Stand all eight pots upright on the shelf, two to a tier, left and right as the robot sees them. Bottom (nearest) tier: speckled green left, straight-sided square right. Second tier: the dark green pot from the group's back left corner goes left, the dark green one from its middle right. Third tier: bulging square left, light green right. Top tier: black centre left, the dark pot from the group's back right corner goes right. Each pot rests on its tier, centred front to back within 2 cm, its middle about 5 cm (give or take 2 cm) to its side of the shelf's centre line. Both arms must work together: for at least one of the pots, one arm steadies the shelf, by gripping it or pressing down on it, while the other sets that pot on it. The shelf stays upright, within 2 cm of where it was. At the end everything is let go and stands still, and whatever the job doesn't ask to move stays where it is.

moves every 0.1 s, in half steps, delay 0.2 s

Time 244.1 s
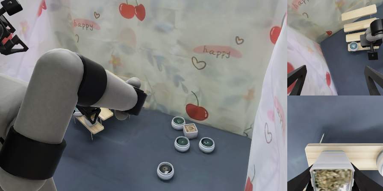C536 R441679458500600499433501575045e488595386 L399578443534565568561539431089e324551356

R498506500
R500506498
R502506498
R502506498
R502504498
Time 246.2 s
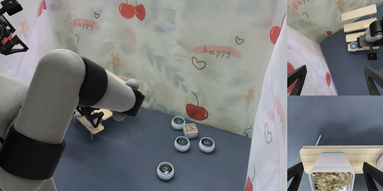C536 R440680459499600500433500574089e487595387 L399578443534565568561539431089e324551356

R497482494
R493466491
R482442488
R486432486
R517438474501504496500
R548448466501506494500
R598464458503512492500
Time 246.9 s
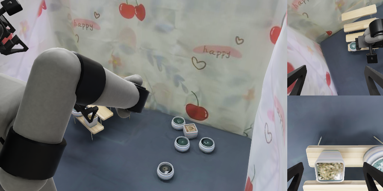C536 R435668455499600502432498574089e493591384 L399578443534565568561539431089e324551356

R625474454505516489500
R650496459504516487500
R656512471507516489500
R655524479507514491500
R655530479505514489500
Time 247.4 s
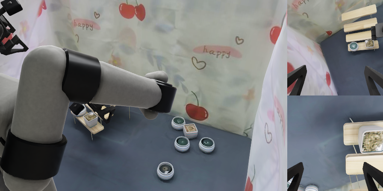C536 R463664446506600505440500580089e507583371 L399578443534565568561539431089e324551356

R649532484505512489500e532504448
R650534488505512491500e527512454
R647542486505512491500
R647546484503512492500
R637540487503512492500
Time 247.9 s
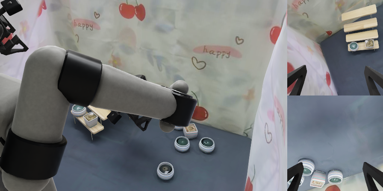C536 R501672443516598510449500586089e515582360 L399578443534565568561539431089e324551356

R634534492505512491500
R612530492505508493500
R592528491503508496500
R558518495e500522500
R536510502502502498500e500518500
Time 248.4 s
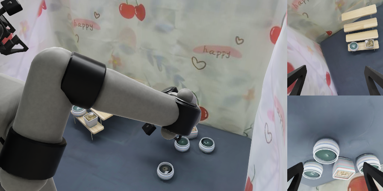C536 R533681439524596510457501590089e516585358 L399578443534565568561539431089e324551356

R508506503
R498504502
R496502502
hold
hold
